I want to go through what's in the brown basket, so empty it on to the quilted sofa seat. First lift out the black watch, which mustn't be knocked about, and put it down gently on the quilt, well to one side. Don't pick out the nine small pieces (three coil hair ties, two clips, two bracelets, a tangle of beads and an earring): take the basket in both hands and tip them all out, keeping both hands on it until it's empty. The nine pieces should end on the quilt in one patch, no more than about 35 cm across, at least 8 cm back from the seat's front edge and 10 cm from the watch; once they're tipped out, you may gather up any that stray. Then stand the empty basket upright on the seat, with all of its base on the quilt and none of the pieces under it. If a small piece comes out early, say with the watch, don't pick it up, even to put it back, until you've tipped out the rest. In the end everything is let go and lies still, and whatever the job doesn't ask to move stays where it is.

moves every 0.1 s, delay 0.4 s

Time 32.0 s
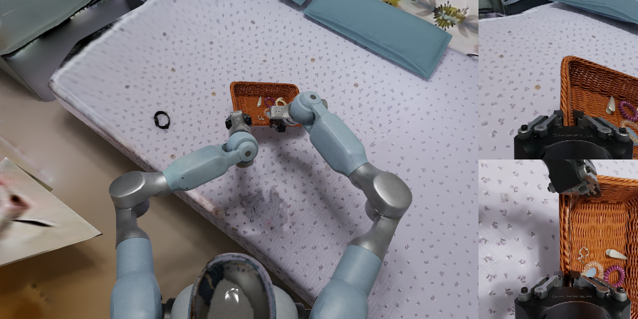C567 R528797414466588533502465594010e598725309 L497784424492560580599498511015e423739321

R496487515504516512491 L516475526504516510490
R497489513505517511491 L518478523504517510490
R499489511506517511491 L521479518505517510490
R501490509506516511491 L524480514506517509490e505469503
R505491505508516511491 L528481508507516509490e506470503
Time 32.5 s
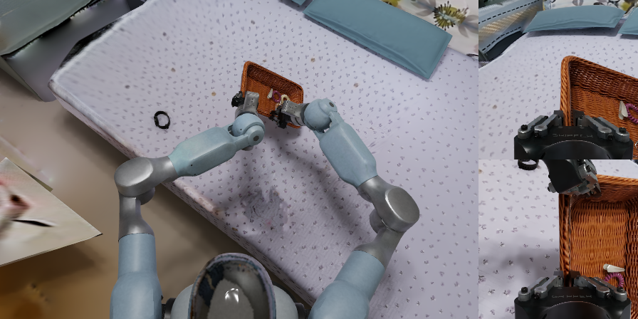C567 R527792420454574549536465587010e603736302 L505771436498554584596525486015e429726325

R506491502509515511491 L530481503508516511490
R508495498509515511491 L532486496509516510490
R508496496510515510491e507523475 L531487492510516509490
R508497495510513509491e506519478 L529490488509515508490
R508497496510512508491 L527491488509514508490
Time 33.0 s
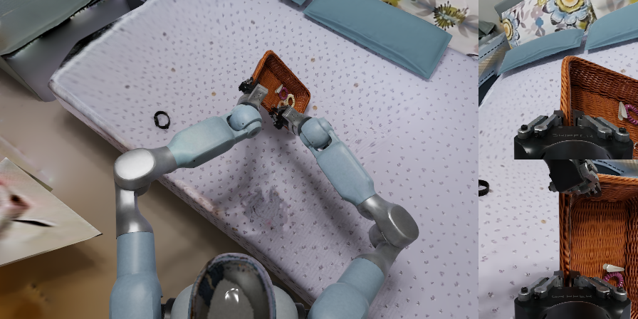C567 R529790424459560569564466568010e606748294 L515763442514546588583543465015e430715326

R506496498510511508491 L523491489509512507490
R505494499510510507491 L520490490509510506490
R504490501509507506491e498510491 L517487491509507505490
R503488502509505506491e498507494 L514485492509506505490
R502488504510504506491 L513485492509505505490
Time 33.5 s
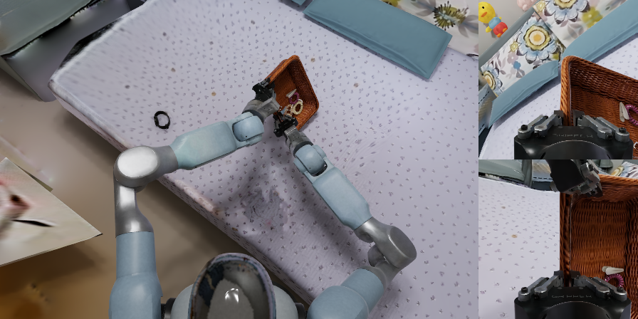C567 R534790422473539588586469541010e607761282 L531759437532533589561565454015e432709327

R501490504510503506491 L512488492509504506490
R502490506510503506490 L511488494509504506490
R502490508510504506490 L510489495509504505490
R501491509510504506490 L509490496509504505490e500505500
R501492510509503505490 L508491497509504505490e500507501
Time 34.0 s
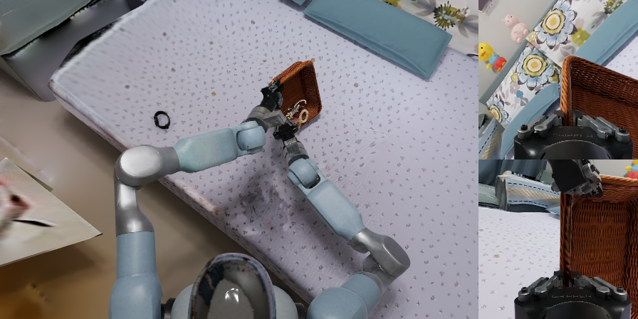C567 R536787422479521596593474526011e605768277 L538754432538523590548578460015e433707327

R501493511509503505490 L506494497509503504490
R501493511510503505490 L506494497510503504490
R501495511510503505490 L506497497509504505490
R501496512510503505490 L505498497509504505490
R501493511510503504490 L504496497510503505490e499510501
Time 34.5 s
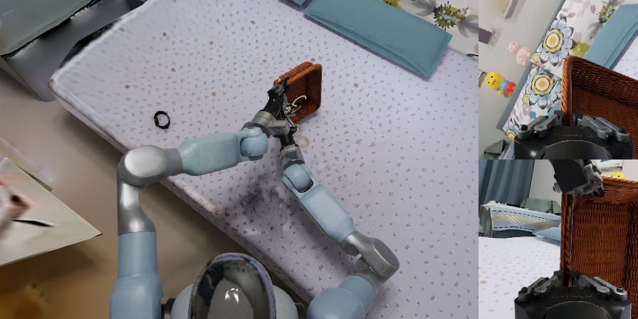C567 R536784426484502599597480516011e598774277 L543750430543511590537588471014e435707327

R502491510510503504490 L505494496510503505490e498512501
R502489508510503504490e478508506 L503492495509502503490
R502486507511503504490e478507507 L502489494510502503490
R503485503511503505490 L504489490510502505490
R504484501510502504490 L504489488510501505490
